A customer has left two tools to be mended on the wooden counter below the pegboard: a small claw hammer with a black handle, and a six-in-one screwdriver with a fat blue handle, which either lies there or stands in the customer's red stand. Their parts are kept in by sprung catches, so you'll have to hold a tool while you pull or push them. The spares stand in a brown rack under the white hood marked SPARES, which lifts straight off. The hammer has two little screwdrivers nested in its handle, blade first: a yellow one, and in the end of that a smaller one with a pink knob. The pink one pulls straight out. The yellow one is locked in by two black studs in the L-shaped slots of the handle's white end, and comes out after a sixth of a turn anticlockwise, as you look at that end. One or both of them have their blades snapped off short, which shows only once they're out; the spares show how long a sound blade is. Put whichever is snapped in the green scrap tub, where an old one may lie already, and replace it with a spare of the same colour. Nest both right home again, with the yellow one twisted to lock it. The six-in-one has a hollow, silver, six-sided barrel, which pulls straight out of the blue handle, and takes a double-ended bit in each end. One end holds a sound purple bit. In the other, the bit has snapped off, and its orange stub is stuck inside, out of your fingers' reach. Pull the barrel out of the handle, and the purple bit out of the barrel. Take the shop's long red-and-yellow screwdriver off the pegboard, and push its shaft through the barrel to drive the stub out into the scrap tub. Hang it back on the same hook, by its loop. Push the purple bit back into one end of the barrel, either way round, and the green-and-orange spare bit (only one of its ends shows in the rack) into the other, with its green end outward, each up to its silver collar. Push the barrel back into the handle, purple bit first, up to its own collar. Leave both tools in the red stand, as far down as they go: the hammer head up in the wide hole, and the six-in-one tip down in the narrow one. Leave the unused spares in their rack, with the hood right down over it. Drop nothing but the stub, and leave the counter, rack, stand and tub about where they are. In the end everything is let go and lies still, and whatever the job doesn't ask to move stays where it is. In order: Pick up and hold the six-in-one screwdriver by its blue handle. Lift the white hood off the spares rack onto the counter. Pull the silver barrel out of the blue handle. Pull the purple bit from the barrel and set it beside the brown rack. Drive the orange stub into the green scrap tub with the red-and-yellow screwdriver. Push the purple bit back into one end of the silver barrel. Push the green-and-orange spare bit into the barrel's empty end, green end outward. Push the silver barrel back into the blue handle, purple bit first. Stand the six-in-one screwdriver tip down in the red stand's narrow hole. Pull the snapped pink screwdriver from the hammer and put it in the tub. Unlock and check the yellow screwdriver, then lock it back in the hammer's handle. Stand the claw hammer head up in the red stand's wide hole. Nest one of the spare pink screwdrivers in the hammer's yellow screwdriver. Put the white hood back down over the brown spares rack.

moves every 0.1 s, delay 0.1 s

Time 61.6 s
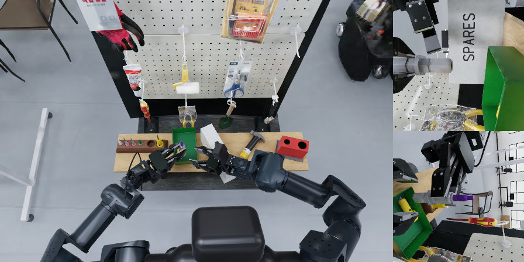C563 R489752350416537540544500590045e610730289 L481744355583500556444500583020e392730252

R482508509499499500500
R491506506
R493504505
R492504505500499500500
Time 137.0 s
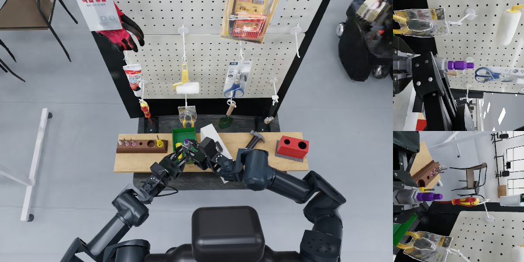C563 R482739357429535562566500575020e597734294 L486749356566500575575500434023e400739246

L498503500
L499503500
L499503500
L499503500
L499503500
L499503500
L499503500
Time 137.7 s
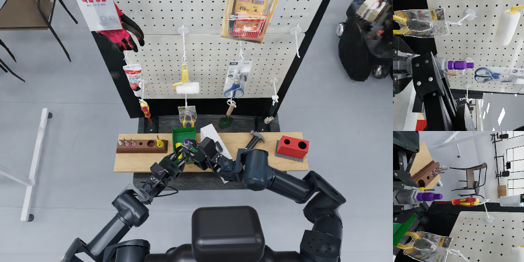C563 R482739357429535562566500575020e597734294 L486749356565500576576500435023e400739245

L499503500
L499503500
L499503500
L499502500
R500499500500500500525 L499502500
R500499500500500500525 L499502500
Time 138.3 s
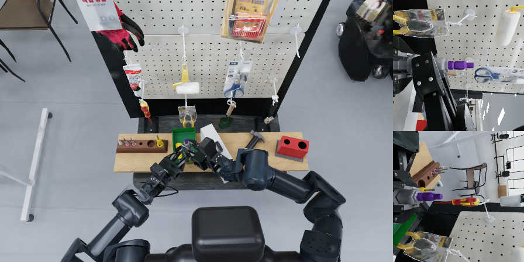C563 R482739357429535561566501575022e597734294 L486749356565499576576500435023e400740245

R500499501501500500521
R501500502501500500506 L502498498
R501500501 L502498498
R501501501
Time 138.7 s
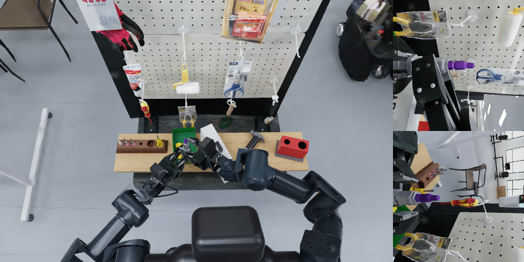C563 R482739357429534561565501576044e598734294 L485750356565500576576500435023e400739245

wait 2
R511494492
R521487483
R525483481
R515489488
